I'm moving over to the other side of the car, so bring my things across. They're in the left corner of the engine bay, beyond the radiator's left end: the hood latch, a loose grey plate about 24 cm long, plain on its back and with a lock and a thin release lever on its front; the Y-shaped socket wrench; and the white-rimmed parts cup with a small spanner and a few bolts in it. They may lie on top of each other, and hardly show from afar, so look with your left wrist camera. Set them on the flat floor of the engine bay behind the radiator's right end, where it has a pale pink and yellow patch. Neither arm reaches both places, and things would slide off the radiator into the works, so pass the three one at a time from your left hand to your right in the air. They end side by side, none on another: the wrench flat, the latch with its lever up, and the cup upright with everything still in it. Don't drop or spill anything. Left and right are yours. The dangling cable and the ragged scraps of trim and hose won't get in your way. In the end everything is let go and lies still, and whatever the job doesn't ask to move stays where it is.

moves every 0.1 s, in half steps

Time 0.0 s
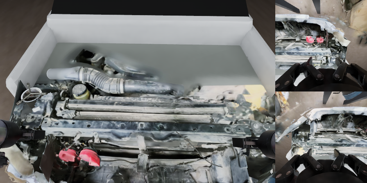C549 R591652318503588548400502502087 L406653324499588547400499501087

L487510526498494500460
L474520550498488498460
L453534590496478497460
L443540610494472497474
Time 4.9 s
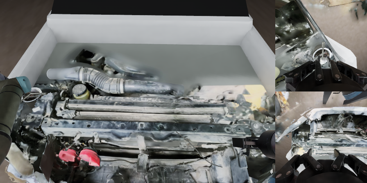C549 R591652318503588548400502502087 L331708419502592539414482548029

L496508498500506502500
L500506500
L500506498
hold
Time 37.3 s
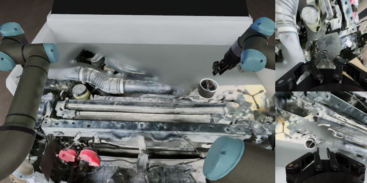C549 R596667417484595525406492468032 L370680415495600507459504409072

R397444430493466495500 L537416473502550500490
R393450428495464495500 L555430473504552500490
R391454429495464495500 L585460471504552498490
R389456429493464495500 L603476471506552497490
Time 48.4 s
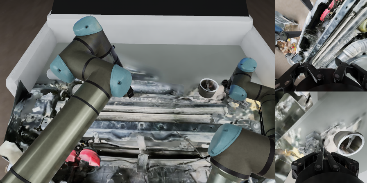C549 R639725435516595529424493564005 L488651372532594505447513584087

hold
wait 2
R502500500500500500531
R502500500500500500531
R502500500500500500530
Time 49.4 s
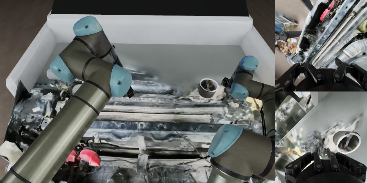C549 R639719433516595529424493564035 L488651372532594505447513584087

R490408481
R490394487
R493390489
R495400495
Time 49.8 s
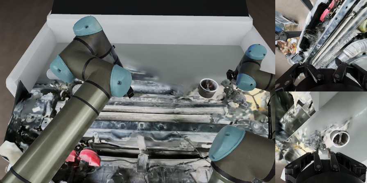C549 R638701431516595529424493564035 L488651372532594505447513584087

R493418495
R496452498
R496478498
R498496500
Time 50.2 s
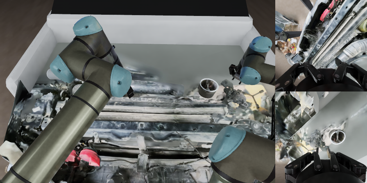C549 R638693431516595529424493564035 L488651372532594505447513584087

R498498500
R498496500
hold
hold
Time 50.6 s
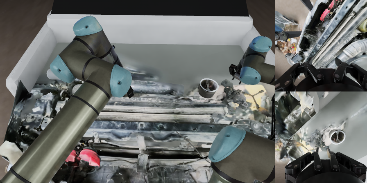C549 R638693431516595529424493564035 L488651372532594505447513584087

hold
hold
hold
hold
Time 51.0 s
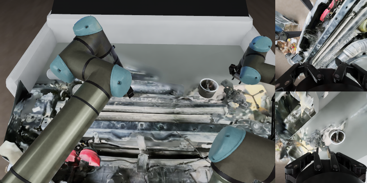C549 R637693431516595529424493564035 L488651372532594505447513584087

hold
hold
hold
hold
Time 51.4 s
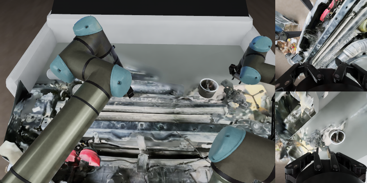C549 R637693431516595529424493564035 L488651372532594505447513584087

done
